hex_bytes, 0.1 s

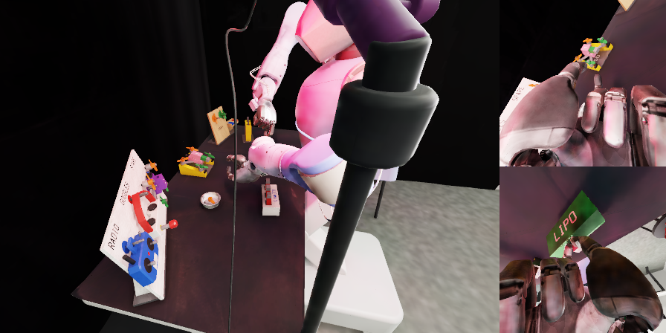R 81 463 965, -15 99 1, 9 0 100, 6, tips -45 -82 194, -43 -94 193, -28 -75 101, -8 -76 93, 11 -84 84. L -83 478 737, -53 10 84, 4 100 -9, 26, tips -47 78 194, -46 111 193, -28 79 96, -7 80 91, 13 87 82. Camera 597, 0 55 83, 100 0 0

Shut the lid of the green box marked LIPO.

7BC7FF8018047EA7EFF2A800800800800800800800800800800800800800800800800800800800800800B59800800800800800800800800800800800800800800800
